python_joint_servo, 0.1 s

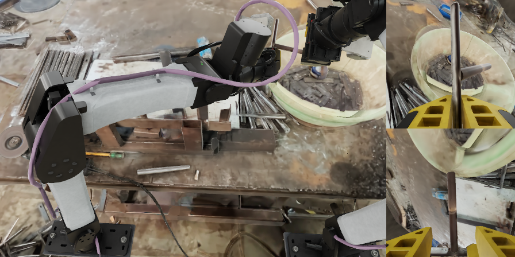R joints 16 84 98 -66 5 108, 353 -204 328, 63 9 -77, -78 10 -62, 39. L joints -55 103 87 -5 -17 -31, 355 -131 291, 75 -56 -35, -43 -82 39, 7. Camera -146 2 712, 57 6 -82, 6 -100 -3
right.servo_j([0.274, 1.458, 1.712, -1.144, 0.082, 1.886])
right.gripper.move(0.039)
left.servo_j([-0.958, 1.798, 1.515, -0.086, -0.298, -0.539])
left.gripper.move(0.007)

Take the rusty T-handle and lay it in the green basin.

right.servo_j([0.274, 1.474, 1.659, -1.049, 0.085, 1.882])
right.gripper.move(0.034)
left.gripper.move(0.000)
